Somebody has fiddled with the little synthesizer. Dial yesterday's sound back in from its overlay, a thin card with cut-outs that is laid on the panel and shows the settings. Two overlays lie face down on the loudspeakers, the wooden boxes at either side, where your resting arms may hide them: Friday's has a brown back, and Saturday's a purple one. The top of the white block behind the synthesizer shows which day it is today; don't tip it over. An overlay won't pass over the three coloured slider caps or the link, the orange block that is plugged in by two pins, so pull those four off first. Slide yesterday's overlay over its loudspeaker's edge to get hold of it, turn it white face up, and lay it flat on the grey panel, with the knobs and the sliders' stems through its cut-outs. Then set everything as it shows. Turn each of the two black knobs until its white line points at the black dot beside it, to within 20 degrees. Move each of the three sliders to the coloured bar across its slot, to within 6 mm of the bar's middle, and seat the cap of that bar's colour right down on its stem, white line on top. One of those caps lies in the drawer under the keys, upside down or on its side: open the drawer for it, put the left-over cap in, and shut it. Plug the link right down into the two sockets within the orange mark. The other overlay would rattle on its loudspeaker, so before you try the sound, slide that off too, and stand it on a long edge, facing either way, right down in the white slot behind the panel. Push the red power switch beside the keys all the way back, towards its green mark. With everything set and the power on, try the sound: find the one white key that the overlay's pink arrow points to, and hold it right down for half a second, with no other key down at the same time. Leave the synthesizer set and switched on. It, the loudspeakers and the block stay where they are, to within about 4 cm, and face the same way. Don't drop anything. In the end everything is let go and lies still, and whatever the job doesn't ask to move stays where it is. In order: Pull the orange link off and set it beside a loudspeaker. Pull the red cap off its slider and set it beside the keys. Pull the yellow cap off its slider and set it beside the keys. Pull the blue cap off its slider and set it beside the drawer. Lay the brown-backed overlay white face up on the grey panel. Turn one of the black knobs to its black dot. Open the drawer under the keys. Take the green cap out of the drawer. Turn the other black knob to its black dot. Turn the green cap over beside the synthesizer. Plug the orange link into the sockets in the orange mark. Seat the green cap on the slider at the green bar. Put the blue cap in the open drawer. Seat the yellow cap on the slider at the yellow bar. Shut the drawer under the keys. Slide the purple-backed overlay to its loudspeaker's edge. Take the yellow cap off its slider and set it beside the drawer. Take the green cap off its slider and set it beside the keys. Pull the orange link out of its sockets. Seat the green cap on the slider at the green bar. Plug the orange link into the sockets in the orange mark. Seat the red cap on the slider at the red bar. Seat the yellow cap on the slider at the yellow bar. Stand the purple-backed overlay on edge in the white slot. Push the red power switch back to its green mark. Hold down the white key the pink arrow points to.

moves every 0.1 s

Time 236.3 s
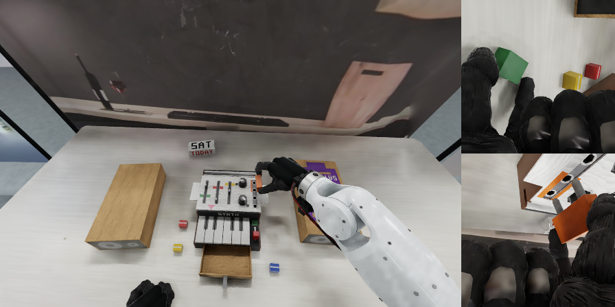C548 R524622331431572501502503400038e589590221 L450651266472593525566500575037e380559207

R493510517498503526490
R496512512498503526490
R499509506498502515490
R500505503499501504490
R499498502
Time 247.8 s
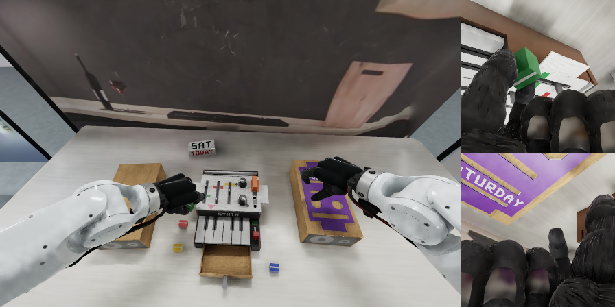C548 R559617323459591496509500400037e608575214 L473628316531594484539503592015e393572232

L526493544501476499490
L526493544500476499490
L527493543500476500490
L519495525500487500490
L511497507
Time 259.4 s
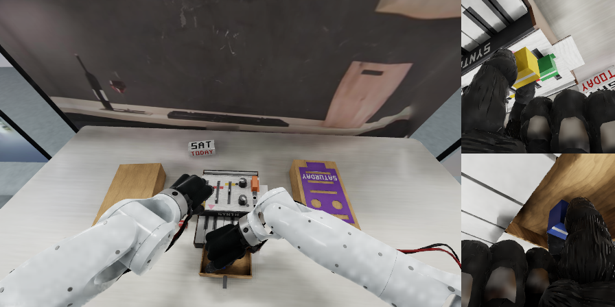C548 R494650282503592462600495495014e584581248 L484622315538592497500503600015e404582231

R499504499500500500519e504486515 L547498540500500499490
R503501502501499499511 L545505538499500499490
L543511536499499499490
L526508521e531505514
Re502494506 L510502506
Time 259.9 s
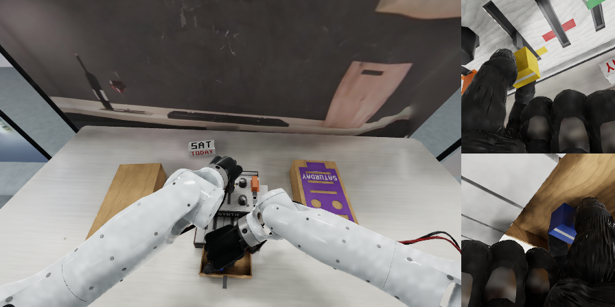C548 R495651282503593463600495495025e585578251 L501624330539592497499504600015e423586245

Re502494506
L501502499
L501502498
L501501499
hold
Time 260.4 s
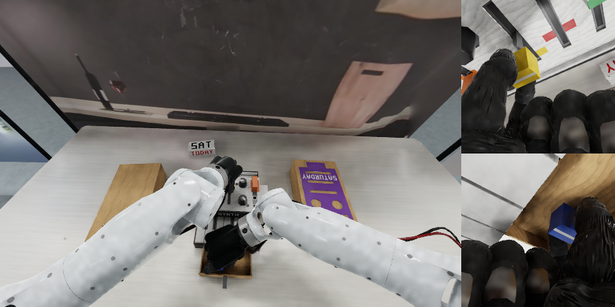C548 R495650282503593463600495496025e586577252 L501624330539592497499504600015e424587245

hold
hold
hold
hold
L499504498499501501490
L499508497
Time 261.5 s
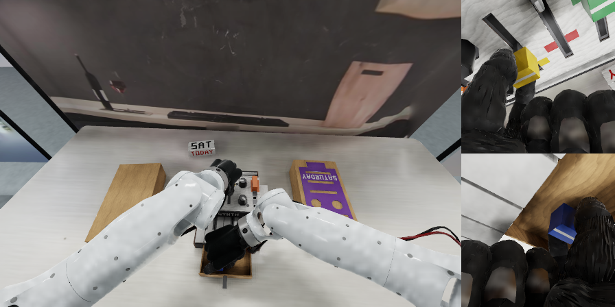C548 R495651282503593463600495495025e586577252 L501628329538592495499506600015e424587245

L501506499
L501508500
L500506499
L500503499
hold
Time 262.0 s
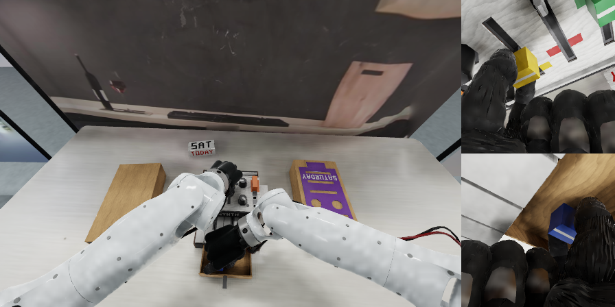C548 R495651282503593463600495495025e586577252 L501629329538592495499506600015e425587245

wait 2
L500501506
L501501514
R500482500 L501498520
R500464499e515480510 L501496521
R498471502e512478514 L500500515
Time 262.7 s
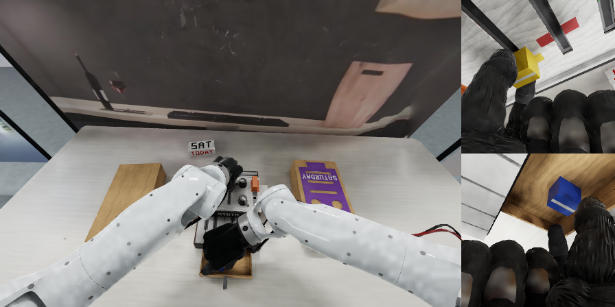C548 R494643281503592461600495495025e589574254 L502631335538592494500507600015e427586247

R502489507 L499504510
R501498504 L499504505
R499497504 L499503501
R499497504 L499503499
R499497504 L499503499
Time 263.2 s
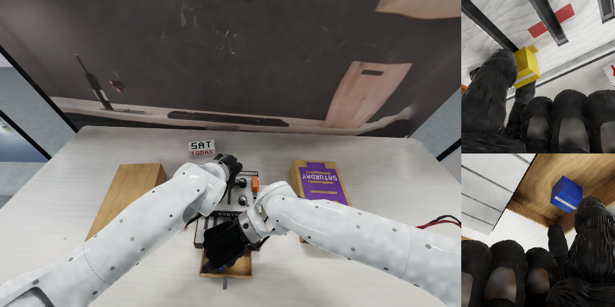C548 R495642281504592462600494496025e590571255 L502631338539592495500505600015e428586248

R499498503 L499503499
R499498502 L499503498
L499503498
L499503498
L499503498
L499502499
L499502499
L499502499
L499502499
R507495492510503500494 L499502499500500501525
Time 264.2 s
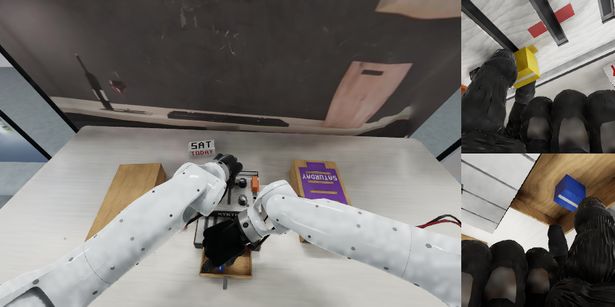C548 R495641282503594466600495494025e592570254 L502631338538592495500505600016e428586248

R513490483520506499494 L499502499500500501525
R522495466521507499485 L500502499500500501514
R525500458521507500486
R522518461517506500490 L500487500
R515532468513504500500 L500474501
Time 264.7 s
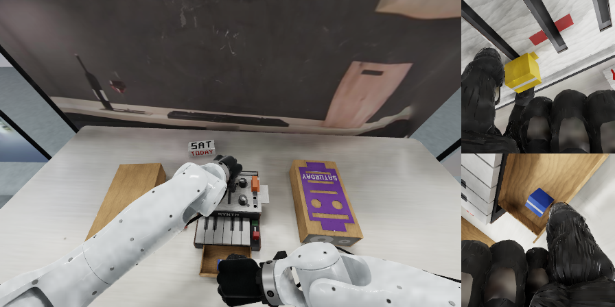C548 R505642272501600505598500480000e608567238 L501630336537593493500507600031e427586248

R509533488505502499500 L490468496
R504528504 L478467490503501498500
R504517525 L466484481503501499500
R506514530 L460499476503501500500
R507510532 L458506473503501500500
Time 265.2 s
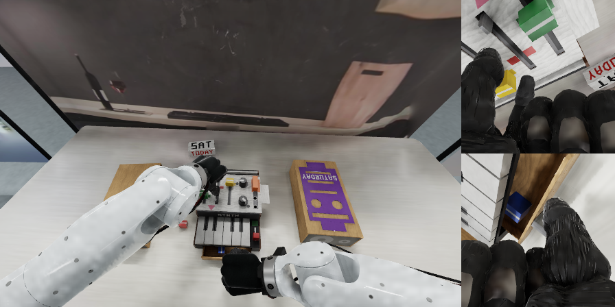C548 R505648279499600508598502479000e606569238 L490623329538593495501505600031e414584242

R507511531 L457506473503501500500
R506515519498500497500 L458508472502502500500
R506514510498500497500 L459511473502502500500
R500500500500500500500 L500500500500500500500
R500500500500500500500 L500500500500500500500
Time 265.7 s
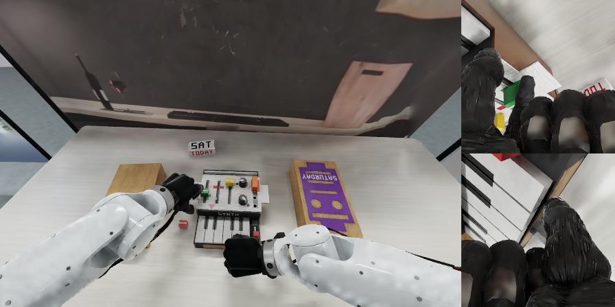C548 R506648287500600509598502478000e604569241 L473628318537593495503504600031e399581228

R500502499 L503493500503502497500
R502506501 L495500496
L500495502
L501494503
L501495503
L501495503
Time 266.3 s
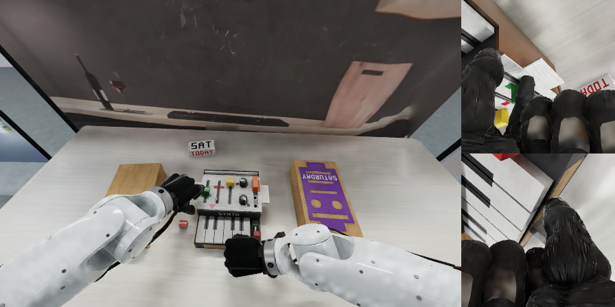C548 R507648287500600508598501478000e604569241 L473628317538592495504504600031e399580227

L501496502
L500497502
hold
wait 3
R501480496500501501500 L485514492502500501500
R503460492499502501500 L471529483504500501500
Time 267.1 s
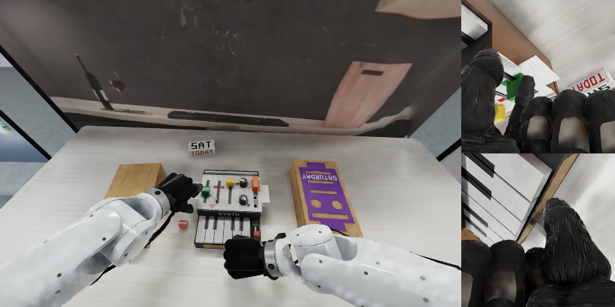C548 R507644285500600506598501478000e606567240 L470629317539592500505498600031e397580225

R516462506498511505500 L472548480
R527475520497519510500 L482554485
R535490523495523510500 L492535491
R535495521494523510500 L495521490496500501500
R535497521494523510500 L502502498
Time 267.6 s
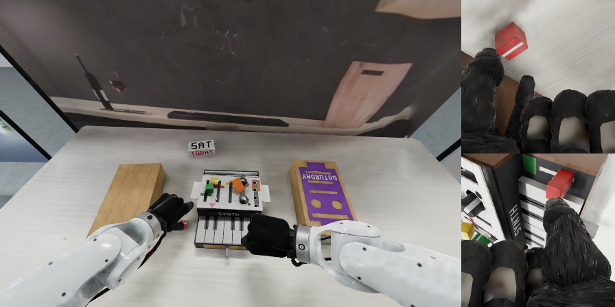C548 R519634295483599501583515446000e614560232 L463644312538593500505499600031e395579219

R536497522495523510500 L501502498
R535497522495523510500 L501502498
R536497522494523510500 L501502498
R535496522494523510500 L501502499
R535496522494523510500 L500501499
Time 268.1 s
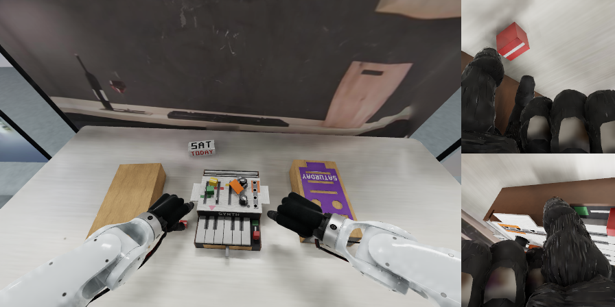C548 R535631306463593501549521415000e618556226 L464644312538593499505499600031e395579219

R535496521494522510500
R535496522495523510500
R535496522495523510500
R534496521494522510500
R535496522494522510500
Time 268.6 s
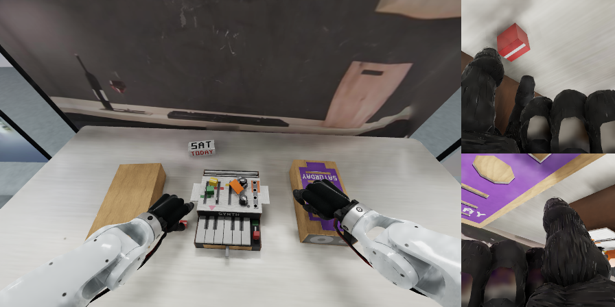C548 R552629318447584510507516401000e619555223 L464644312538593499505499600031e395579219

R534495523495523510500e499504493
R534495522495523510500e499506494
R532496521494523511500
R532496521494522511500
R531495522495522511500
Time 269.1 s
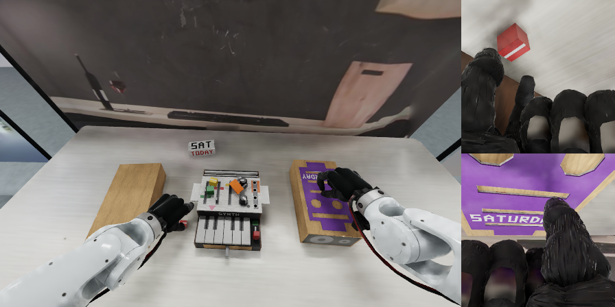C548 R567626328439575524468504405000e619557222 L464644312538593499505499600031e395579219

R519497513497513505500
R506499504499504501500
hold
hold
hold
Re496511491
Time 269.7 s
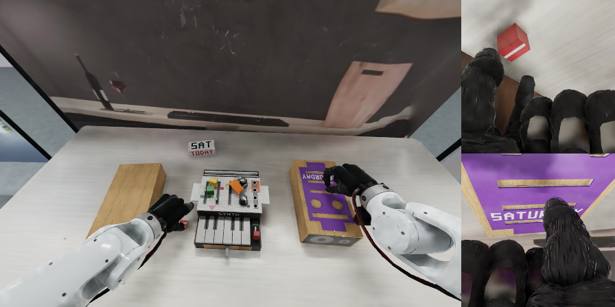C548 R571625332439573529457500410000e618559221 L464644312538593499505499600031e395579219

Re491523484
R500501498e487528480
R501501498e484530480
R501504496e480532479
R503508493e483526482
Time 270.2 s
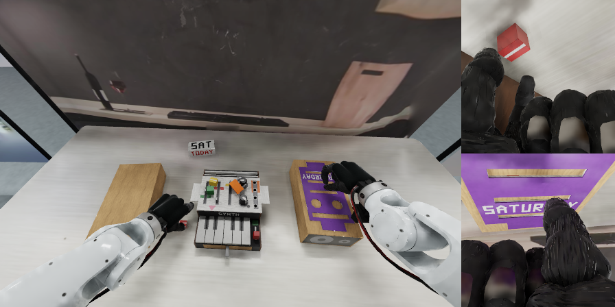C548 R570624333437572530458500409000e613569216 L464644312538593499505499600031e395579219

R507507494
R508504496
R505504497
R504502498
R503501499
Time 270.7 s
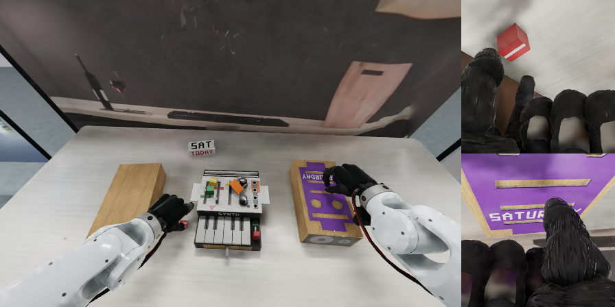C548 R571625332438573529457500410000e611572213 L464644312538593499505499600031e395579219

R502501500
hold
R502511499 L500508502
R502522498 L500516504500499500500
R501524496 L500518503
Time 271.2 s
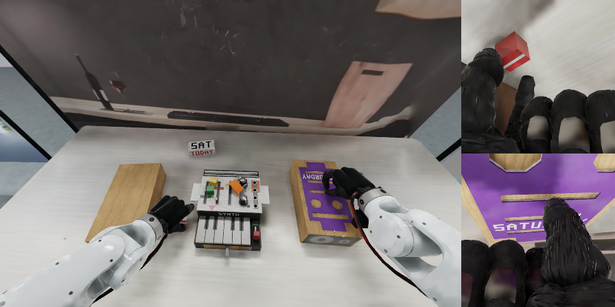C548 R572630332438573530457500410000e609574212 L463648312538593499504499600031e397580219

R500520495 L501515502
R500510491 L501508501501500500467
R499510484 L501503501500500500467
R499510474 L501500501500499500489
R499510469497499500500 L501500500500500500489
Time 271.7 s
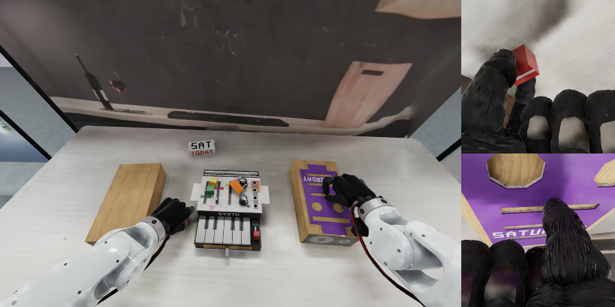C548 R571631327438572531457502410000e610573208 L463651313538593500503499600015e398582219

R498510467497499500500 L501500500500500500489
R498510466497500500500
R498510466497500500500 L500491500
R498510466496500499500 L500482500
R499509470496500499500 L499486502
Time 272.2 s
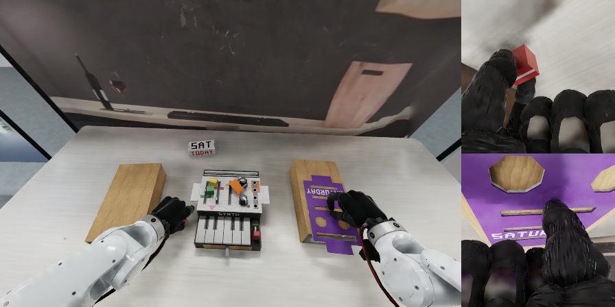C548 R571631314439572531457503410000e613567200 L464648312538593499504499600015e397581219

R498509474497499500500 L499494503
R499491474496502503514 L499499501
R500473472495504506509 L499499501
R501476477496508511508 L499499501
R503491480495512516500 L499499501
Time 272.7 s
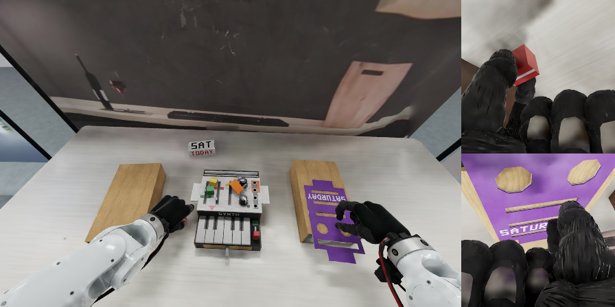C548 R571624302432566532449490414006e616558191 L464647312538593499504499600015e397581219

R505501480494515519500
R505500482494515519500
R505500483494515519506
R505500483494515519506
R505500482494516520506
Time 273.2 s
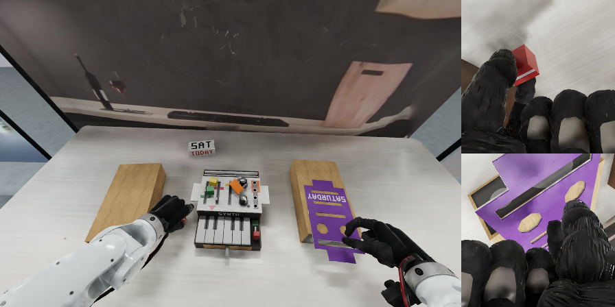C548 R573625293423544546437460433012e609560178 L464647313538593500503499600015e397580219

R505500482494516519500
R506500483494515519505
R506500483494515519500
R506500483494516519500
R505500482494516519500
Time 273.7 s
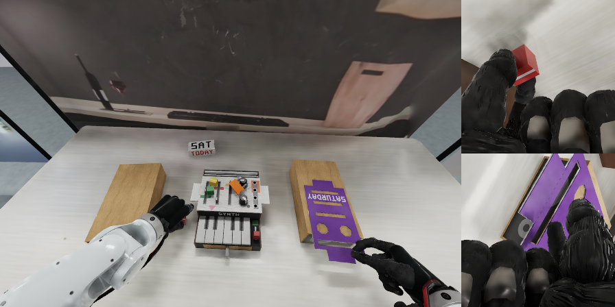C548 R575625285425525562440434455016e599562166 L464647313538593500503499600015e397580219

R505500483495515519506
R506500483494515519506
R505502486494515519505
R504503489494515519500
R503507494494516519500
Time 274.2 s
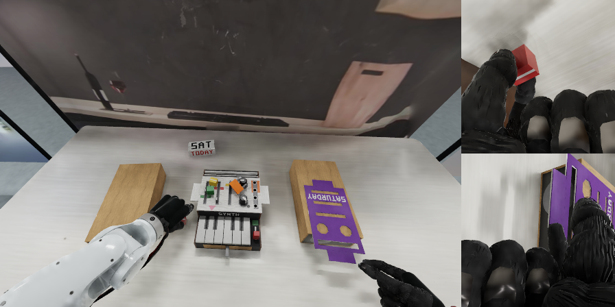C548 R577627277441508580462409481021e585565158 L464647313538593500503499600015e397580219

R503508499495516519500
R501510505495516519500
R500513509494516519500
R498513512495515519500
R498513513495515519500
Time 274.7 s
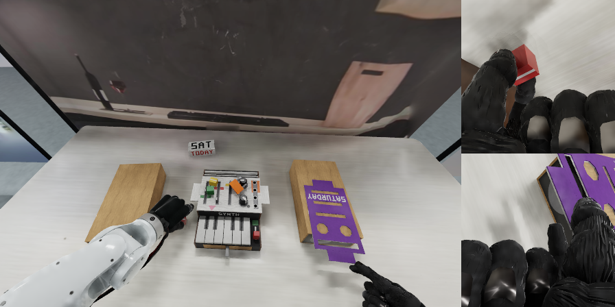C548 R576633279464501593494400499021e573575160 L464647313538593500503499600015e397580219

R500508509497509511500
R501501506500503503500e501503503
R502499502e507497499
hold
hold
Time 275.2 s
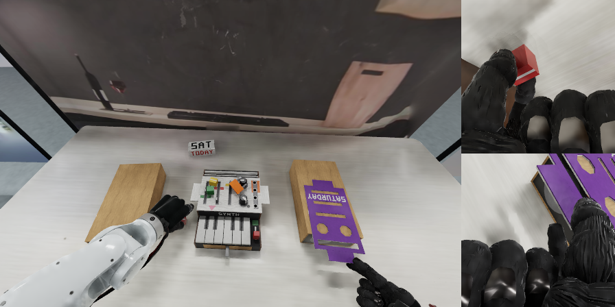C548 R577634281469500595500400500021e570579163 L464647313538593500503499600015e396580219

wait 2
R493501507500502499500 L503479501
R486501513500503499500 L506459502
R485498519 L509447505
R491497519e507508511 L509448504
R496498512501501501476e514501506 L511448505501499500490
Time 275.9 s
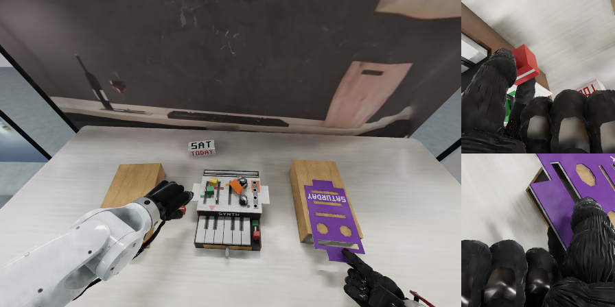C548 R572635286472501596500400501021e568582166 L466629313538593499503500600015e393577221

R498499504501500500476 L513448506
L527458510501499500490
L538469514500499500490
Re511496499 L548488515499499499490
Re513495499 L549502517499499500490
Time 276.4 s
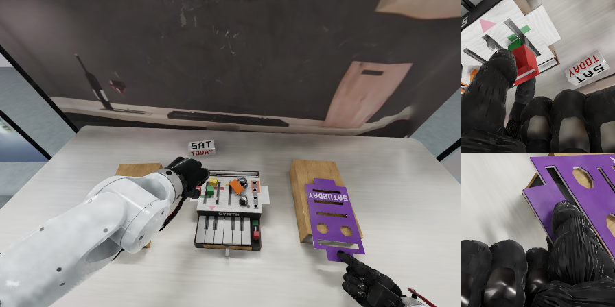C548 R572634288472499596500400499000e572581166 L482613319536593499499501600015e404581234

R500490499 L541524511
R500478499 L530537509499499500490
R501470502 L514529503e519511498
R501469502e514491496 L506512498
R501480502e515491497 L502502498
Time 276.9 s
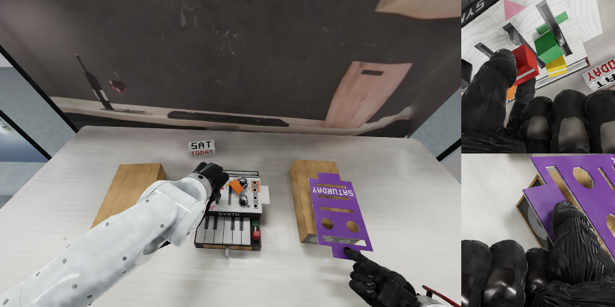C548 R572625287472500596500400500000e574579164 L491622323536593499497502600015e415586238

R501492501
R500498501 L501501499
R500498501
R500498501
R500498501
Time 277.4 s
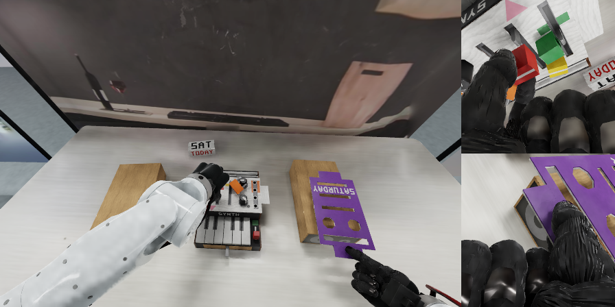C548 R572624287472500596500400500000e576578164 L492622322536593499498503600015e414586238

hold
hold
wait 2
R500509500 L480503488
R500518500 L460505475
R499523499 L449510470501500500490
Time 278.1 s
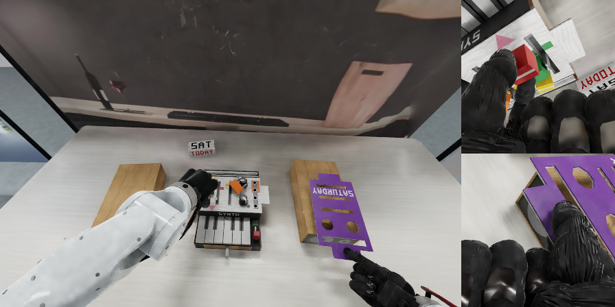C548 R572628287472500596499400500000e577578164 L482624317537593499498502600015e407585231

R499522500e511499505 L449512469
R499518501e511499505 L457528473
R498515500 L466542479
R499508501500499500526 L478550485
R499503501500499500526 L485550490499499500490
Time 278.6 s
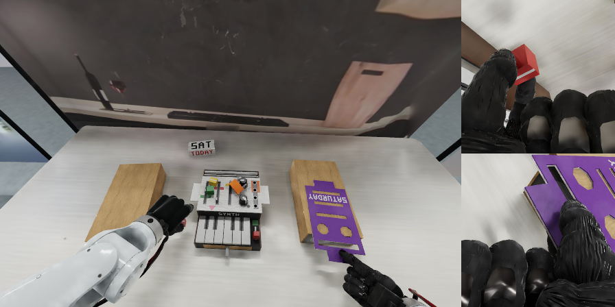C548 R572634287472500596500400500008e580578166 L466638307537593500498500600015e395579217

R500501501500500500515 L494539494
L498530496
L501514499500500500524
L500505499500500500524
L501500500500500500515
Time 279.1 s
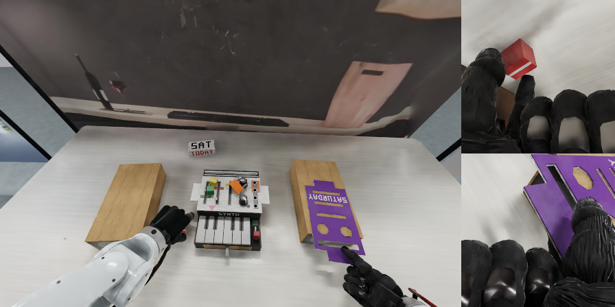C548 R572635287472500596500400500022e580578166 L464650306537593500497501600029e397581215

hold
hold
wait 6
R504500484 L500486500
R509500469 L500472499
R511492465502494494500 L499477502
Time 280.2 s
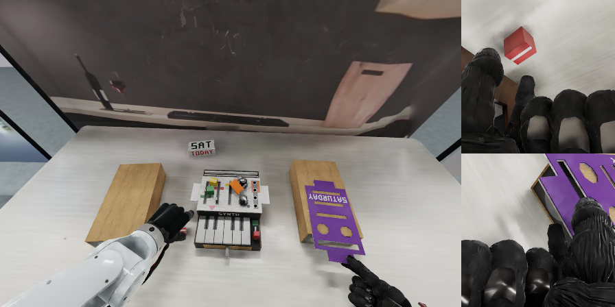C548 R574634280470498595499400498022e581572161 L465644305537593500498501600032e395580215

R509481471505488488500 L499491502
R505473484508483483500
R502470492510480481500
R497473500511479480500
R494479503511479480500
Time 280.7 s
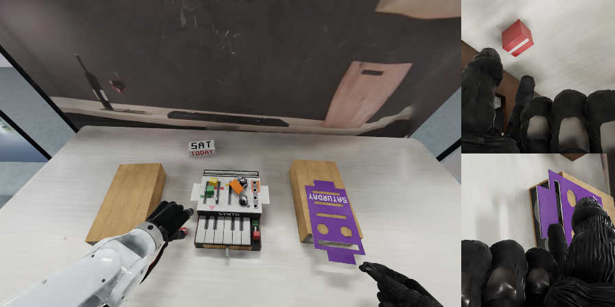C548 R575621276441497580471407476022e592557157 L465643306537593500498501600032e395579215

R489486508511479481500
R488492511511479481500
R485496514511478481506
R485498515511479481506e522502522
R484498516511479481505e520503524
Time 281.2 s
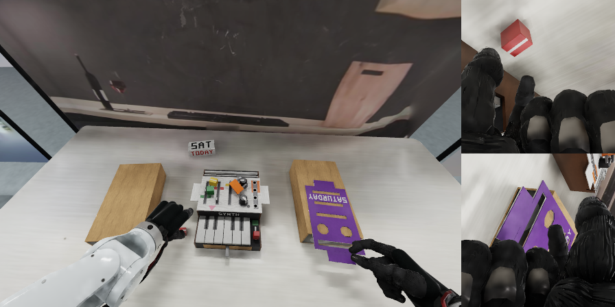C548 R569618282416510553457430444027e604554166 L465643306537593500497501600032e395579215

R484498517511479481500
R484497517512478481500
R485497517512479481500
R485497517512479481505
R485497517512479481505
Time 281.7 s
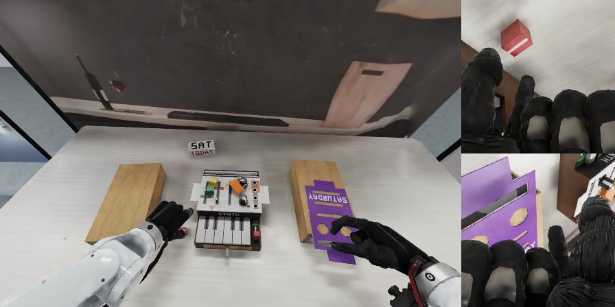C548 R561617290409534523464460416030e615553181 L465643306537593500497501600032e395579215

R485497517512479480505
R485497517512479480500
R484496517512478481500
R483496518511478481500
R481496520512479482505
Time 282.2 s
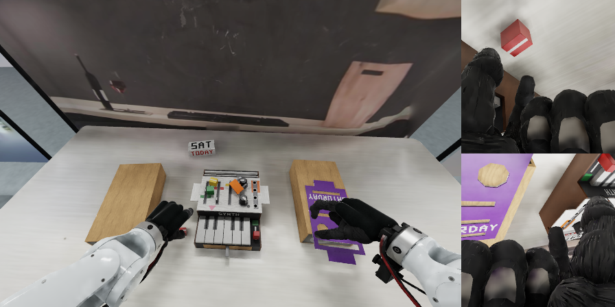C548 R553616298422563499491488401034e621551200 L465643306537593500497501600032e395579215

R478496521512478483505
R473497523512478484500
R469495527512478486500
R461495529511478488500
R457496531511477489500
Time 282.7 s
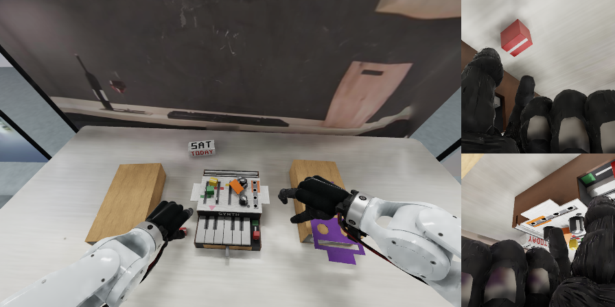C548 R538617308447584486532504405036e615565215 L465643306537593500497501600032e395579215

R452496532511476490500
R451497533510476490500
R450497533509476491500
R450498533510476491500
R450498532510477490500
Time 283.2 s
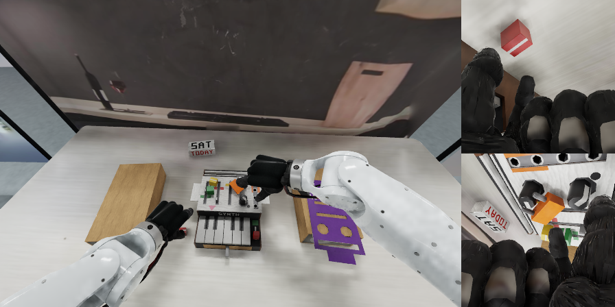C548 R514619323472595484571509430036e597576240 L465643306537593500497501600032e395579215

R449498531509476490500
R449498531509476490500
R450499531509476490500e455473557
R454509524508478491500e458470549
R463521519508481490500
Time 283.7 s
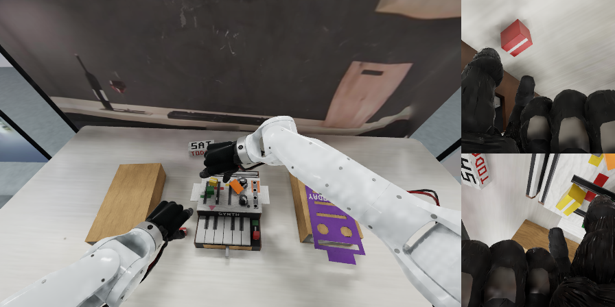C548 R489622337495600493594503466036e576569265 L465643306537593500497501600032e395579215

R480517508504489494500
R493505502500497498500
R501500502
hold
hold
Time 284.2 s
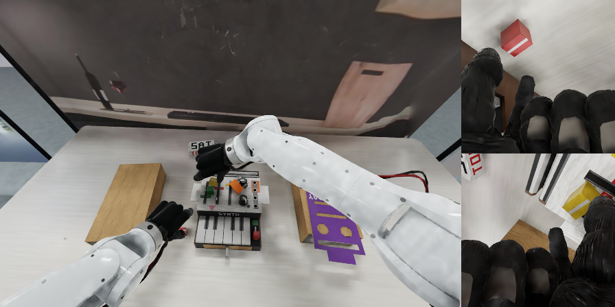C548 R486625338499600495596500472036e569566269 L465643306537593500497501600032e395579215

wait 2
R500508499
R500516498500502500500
R500519497
R500518496
R500510498500500500462e500497502
